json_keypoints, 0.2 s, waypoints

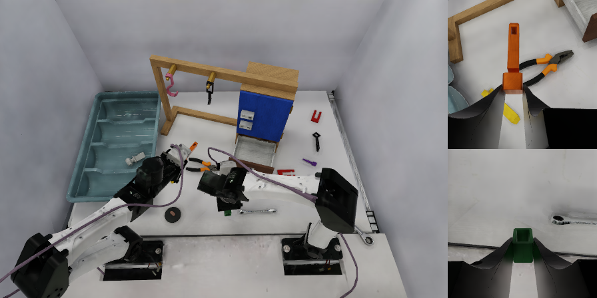R 136 -18 83, 33 5 -94, 11 -99 -2, 23. L 276 143 155, 83 -44 -34, -53 -81 -24, 23. Camera -167 10 942, 53 -2 -85, -2 -100 1
{"right": {"points": [96.9, -24.2, 196.3, 133.8, 3.8, 83.5, 138.4, -39.3, 82.6]}, "left": {"points": [176.9, 195.7, 196.6, 265.1, 125.4, 150.3, 287.8, 160.2, 160.4]}}

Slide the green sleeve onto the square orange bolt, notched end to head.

{"right": {"points": [163.1, -40.3, 241.6, 203.7, -16.0, 130.8, 203.3, -35.8, 128.2]}, "left": {"points": [176.7, 196.0, 195.4, 271.2, 134.7, 152.7, 281.8, 151.0, 157.3]}}
